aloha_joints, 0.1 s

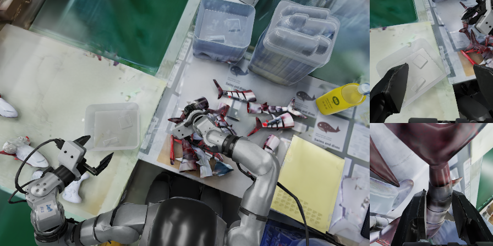R joints -106 -28 104 4 16 25 27, 355 47 73, 46 32 -83, 47 70 54, 29. L joints 39 66 106 -36 -63 86 -59, 161 276 231, 74 -34 -58, -38 -92 4, 80. Camera 149 39 858, 20 2 -98, 19 -98 2
[0.681, 1.150, 1.843, -0.624, -1.106, 1.492, -1.029, 1.00, -1.854, -0.497, 1.818, 0.075, 0.271, 0.439, 0.478, 0.36]

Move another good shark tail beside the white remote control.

[0.681, 1.150, 1.843, -0.624, -1.106, 1.492, -1.029, 1.00, -1.747, -0.307, 1.830, 0.435, 0.234, 0.303, 0.442, 0.00]
